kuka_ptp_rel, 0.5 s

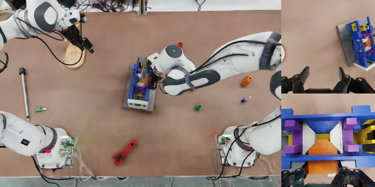R joints 29 17 24 -131 -3 159 -26, 326 -43 106, 3 22 -98, 99 -15 -1, 61. L joints -27 -7 9 -130 -23 120 23, 443 308 270, -12 -33 -94, -45 -82 35, 70. Camera -86 22 1039, 34 0 -94, -1 -100 0

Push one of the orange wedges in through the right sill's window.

R: PTP_REL {A1 -0.52, A2 -1.15, A3 -0.40, A4 -1.08, A5 -0.34, A6 -2.62, A7 -0.23}
R: GRIP(74.2)
